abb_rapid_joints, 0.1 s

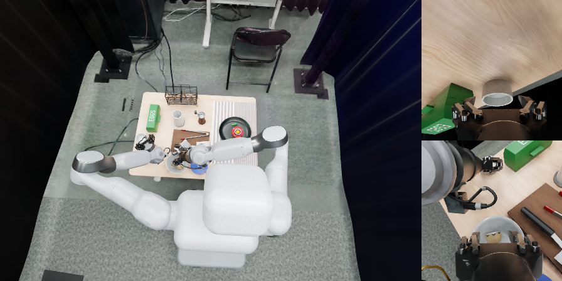R joints 18 81 -76 104 121 -24 41, 326 243 104, 14 53 -83, 79 -56 -23, 55. L joints -28 -26 108 -107 53 35 55, 458 476 38, 53 50 -69, -69 72 0, 87. Camera -21 28 1351, 35 1 -94, 5 -100 1
T_ROB_R: MoveAbsJ [17.6,81.1,-75.9,104.2,121.0,-23.7,41.1], vmax, fine, tool0;
T_ROB_R: g_MoveTo 54.9;
T_ROB_L: MoveAbsJ [-27.7,-25.6,107.9,-107.3,53.2,35.2,55.3], vmax, fine, tool0;
T_ROB_L: g_MoveTo 86.6;

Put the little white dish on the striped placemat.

T_ROB_R: g_MoveTo 56.0;
T_ROB_L: MoveAbsJ [-26.0,-26.0,106.8,-104.9,52.4,34.6,53.6], vmax, fine, tool0;
T_ROB_L: g_MoveTo 87.3;
